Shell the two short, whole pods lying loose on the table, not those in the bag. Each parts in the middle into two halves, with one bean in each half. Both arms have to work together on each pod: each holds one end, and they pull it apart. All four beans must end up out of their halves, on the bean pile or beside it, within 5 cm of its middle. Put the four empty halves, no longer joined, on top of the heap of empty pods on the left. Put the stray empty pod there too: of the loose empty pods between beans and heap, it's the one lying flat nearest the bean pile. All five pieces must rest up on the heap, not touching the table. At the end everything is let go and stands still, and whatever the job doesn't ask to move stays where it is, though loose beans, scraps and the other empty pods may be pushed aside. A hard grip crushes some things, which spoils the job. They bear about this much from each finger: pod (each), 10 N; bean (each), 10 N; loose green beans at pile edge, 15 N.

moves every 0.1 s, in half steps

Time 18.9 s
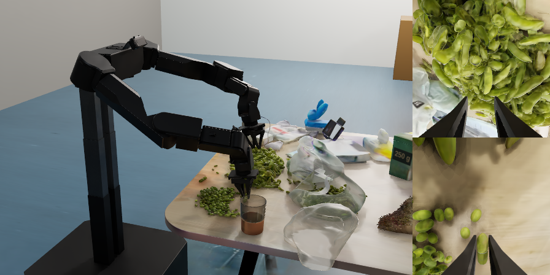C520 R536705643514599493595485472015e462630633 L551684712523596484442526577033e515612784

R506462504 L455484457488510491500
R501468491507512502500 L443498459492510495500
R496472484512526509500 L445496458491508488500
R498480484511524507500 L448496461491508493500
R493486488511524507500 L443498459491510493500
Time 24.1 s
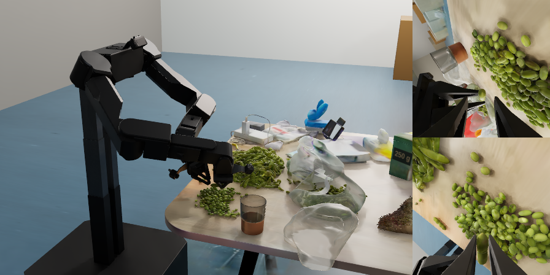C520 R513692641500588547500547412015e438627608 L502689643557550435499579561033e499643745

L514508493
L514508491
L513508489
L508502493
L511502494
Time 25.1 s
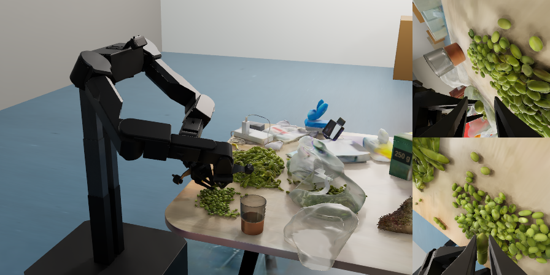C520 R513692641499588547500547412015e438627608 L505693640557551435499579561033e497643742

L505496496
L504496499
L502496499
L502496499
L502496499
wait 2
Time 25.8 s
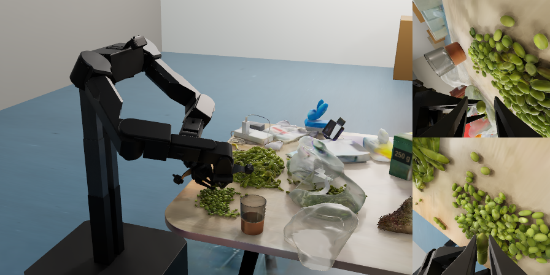C520 R513692641499588547500547412015e438627608 L506692639557550435499579561033e497643741

hold
hold
L500500500500500500490
L500500500500500500490
L498500501500500500483
Re504490499 L500500500500500500490
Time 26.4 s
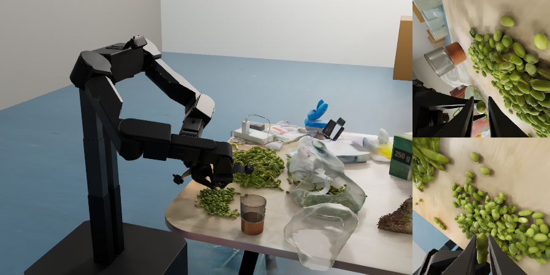C520 R513692641499588547500547412015e438627608 L506692639557550435499579561018e497643741

Re504490499 L498500501500500500495
hold
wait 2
R504502501 L496502501
R508502499 L492500501
R515502501 L485502501
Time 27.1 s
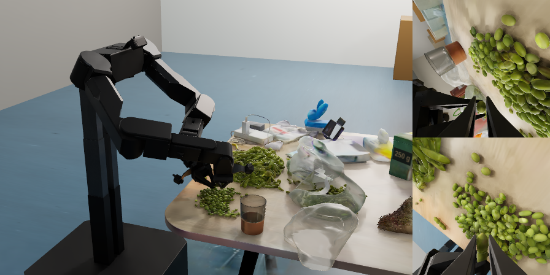C520 R513692641500588547500547412015e439626607 L506692639558550436499579561013e497643741

R519502500e525482510 L481500500
R520504497501502485500e503484497 L484504502500502519500
R515504495499500468500 L484508504498502537500
R499510496500500464500 L503500509497498539500
R484518491499500467500 L510498511498496541500
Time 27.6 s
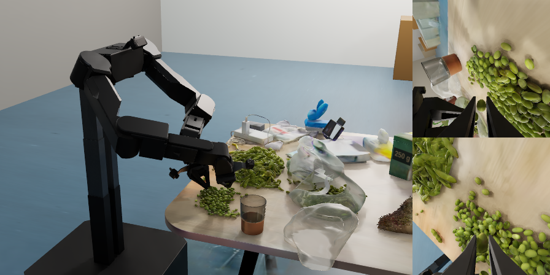C520 R518691639521586547510546412015e435624605 L500693638542562434483577561013e498643742

R485516499500498466500 L521502518501494538500
R495506504502498463500 L526502518500494536500
R492506503502498463500 L529502515500494536500
R491508499502500463500 L534502517501494538500
R487510498502500465500 L538502516503492537500
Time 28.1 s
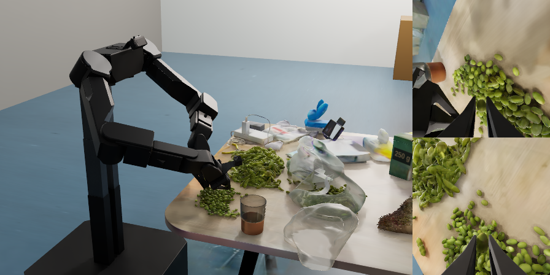C520 R519692639550573547526539412015e424628601 L499694640516573434457566562013e500642746

R487510500500500466500 L540502515503492537500
R490506502500500466500 L536500512501492538500
R488506502502498465500 L534502513503492537500
R490506502501500480500e474524503 L531502510501492521500
R490512497e484516504 L530502506501492504500
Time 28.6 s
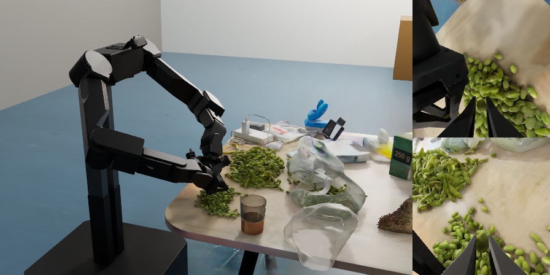C520 R517693638567557547536530412015e417633600 L502694642497576435440551562013e502639747

L514500503
R499500504 L511500502
R499500504 L512500504
L512500504
L510498503
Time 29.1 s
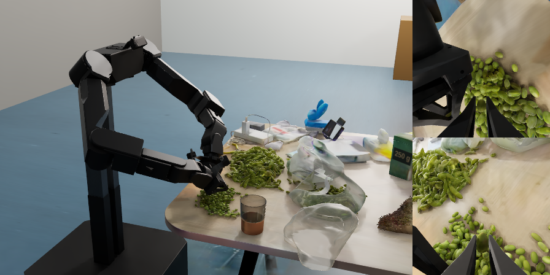C520 R517692638567557547536531412015e416633600 L503694642498576435439551561013e502639747

L507500502
L507500502
L505500502
hold
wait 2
L513480519506498498500
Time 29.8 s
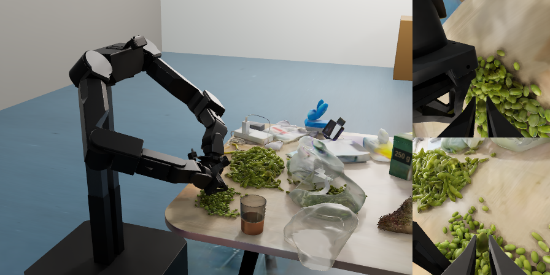C520 R517693638567557547535531412015e416633600 L504694643498577436439550561013e502639748

L526458535511498496500
L530440536507498495500
L531446538504500494500
L523462545507502495500
L527472552511500496500
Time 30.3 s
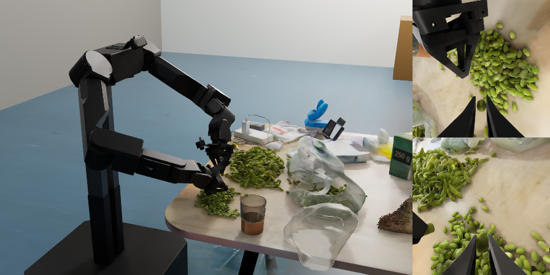C520 R517693638567557547535531412015e416633600 L513685655503583445438545565013e507633755

R501486504498500505500 L535474551509498495500
R504472505493500509500 L535476551509498495500
R507454508494500506500 L530482553509500497500
R513446508493500505500 L532486554509500497500
R514452510491500505500 L534488554509498497500
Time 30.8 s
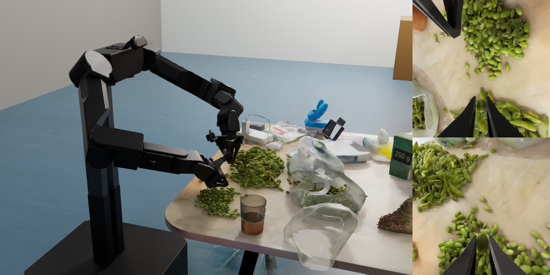C520 R517688640562566542532527409015e417631599 L523681669507588454438540567013e511628764

R514458516494500506500 L534490554511498494500
R516462526494500506500 L534494554511500494500
R520468533492500507500 L532496554509500497500
R519474542495496508500 L535500555511498496500
R522478554496494508500 L536506557513498495500
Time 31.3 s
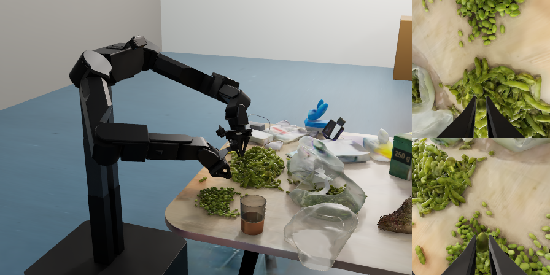C520 R520682643557574535527523406015e422628600 L534680683512592462438536569013e513624772

R523484547492496507500 L534512560514498497500
R522486543493498509500 L536516559514498497500e502494523
R523488545492498507500 L545522565515496495500e500496523
R523490545492496507500e542506523 L538524558512494498500
R519492542493496509500e540506524 L534524554512496498500
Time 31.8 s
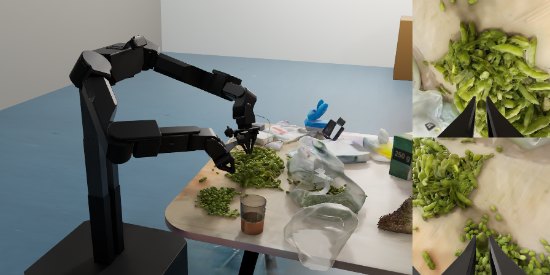C520 R524682652550582529525519405015e430629604 L543683697515595472437531571013e514621778

R518490532 L524516536508498497500
R519486518496500501500 L517520528508498497500
R517490511 L513526525509500497500
R518490521496498501500 L513528525510500498500
R513496519 L511524524508498499500
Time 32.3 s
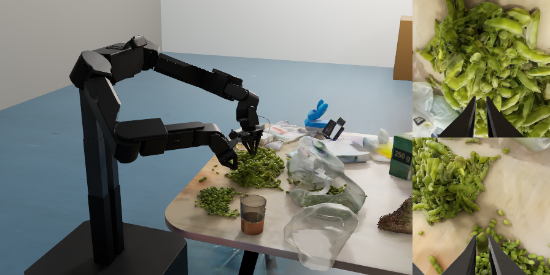C520 R526681656548583527524518404015e435629607 L547687703517596477437529572013e514620779

R512498515497498503500 L511518519506498498500
R512498509 L508516516
R513498508494500502500 L506516517506500500500e502490499
R511498507 L506516517506498500500e503490497
R510498509497498503500 L508514516
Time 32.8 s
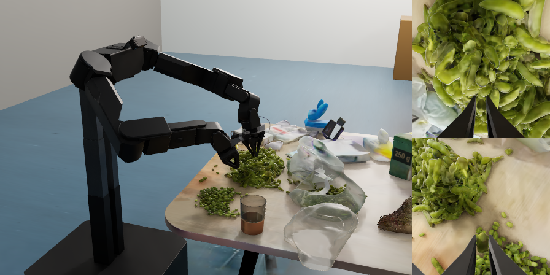C520 R527681659546585526524516404015e438629608 L549690706519596480436527572013e514619779

R509500507 L505514513504500501500
R510498505 L502512512
R507498502 L500508506
R506498500 L499504503
R506498500 L499504503
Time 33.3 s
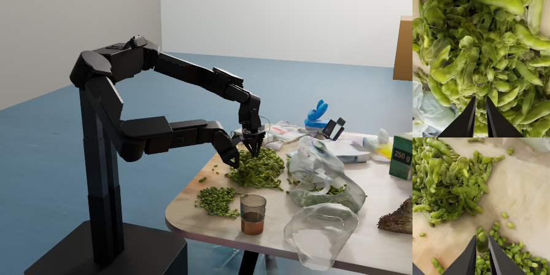C520 R528681659545585526524516404015e439629609 L550691707518596481436526572013e514619779

R505498502 L499504503
L499504503
L498504501
hold
hold
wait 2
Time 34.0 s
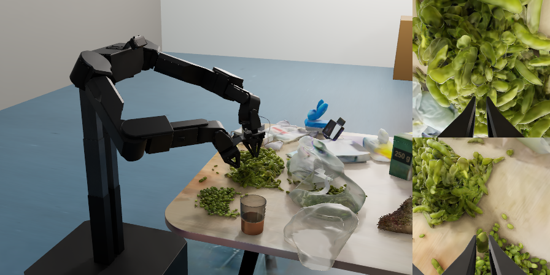C520 R528680659545586525524515404015e439628609 L550691708519597482436526573013e514619779

L499500498500500500514
L499500498500500500514
L499500498500500500509
hold
hold
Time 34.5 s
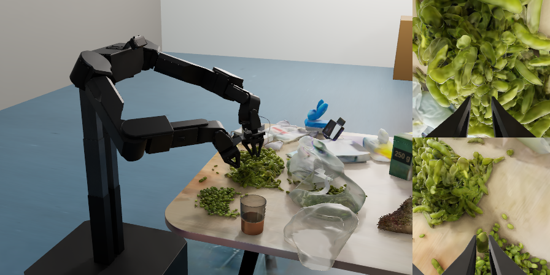C520 R528680659545586525524515404015e439628609 L550691708519597482436526573026e514619779

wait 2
L500494500
L500488500
L499466498498500501508
L498446494498500501508
R514492522499502503500 L504438518497500497505
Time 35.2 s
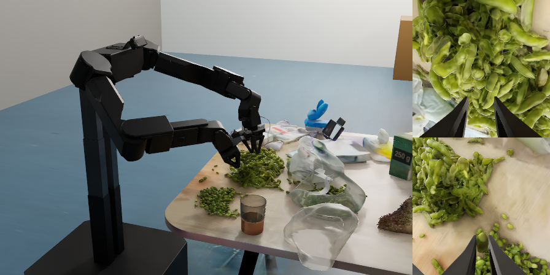C520 R529680659545586524523515404015e441628610 L550686709518597484436524573032e514617781

R527486545497502503500 L505438543495502498500
R535478568496498501500 L502448563
R534484564 L500460566
R532496554497500503500 L496468559e492466567
R533502550496500506500 L493474564e488464568
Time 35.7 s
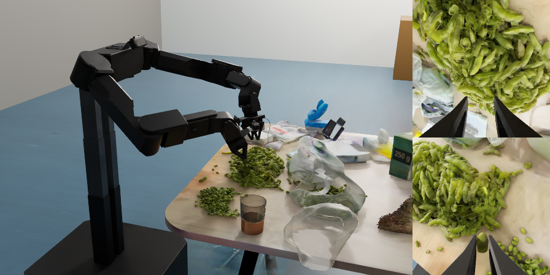C520 R536677674542588523523514404015e452628620 L551677724518597482435525572032e513611795

R524500532 L497482550
R524500532496502501500e527508535 L494490547
R527508535495504504500e531510544 L488494555
R534508558499502504500 L489490570
R522502543 L498494558e485474548
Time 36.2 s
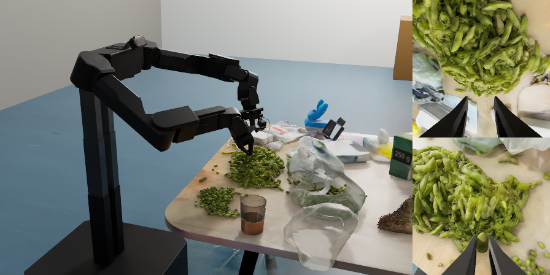C520 R542678687539590521523513403015e462628631 L551674739519597483435526572032e510607808

R525502529496502501500 L495494551e485472542
R530510530494504502500 L491490558
R535516549495502504500 L492488567
R519510542 L498494558
R522514530496502501500 L493494551
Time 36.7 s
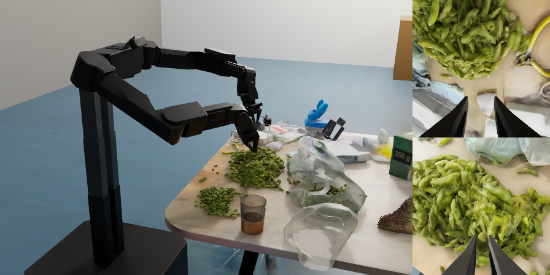C520 R548679697537591519522511403015e469627642 L551673753519597483435525571032e505602818

R528520526494504502500 L489494553
R530524536495502504500 L491492557
R521514541 L496494559
R518518521497502503500 L496496525e489480517
R517526505497504503500 L493496498e499482503
